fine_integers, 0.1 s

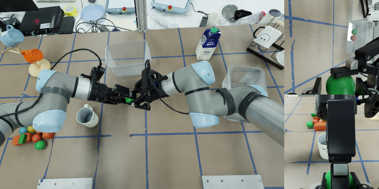R 424 55 213, 0 82 -57, 100 0 0, 40. L 422 53 211, 0 -82 -57, 1 -57 82, 59. Camera 176 -21 795, 41 4 -91, -2 -100 -5
42402,5540,21280,-16394,-16461,-8547,3960,42164,5267,21104,21753,83,-85,5863

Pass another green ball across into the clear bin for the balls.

42301,3914,21255,-16389,-16436,-8529,16,41823,8557,23193,21914,115,-51,5836
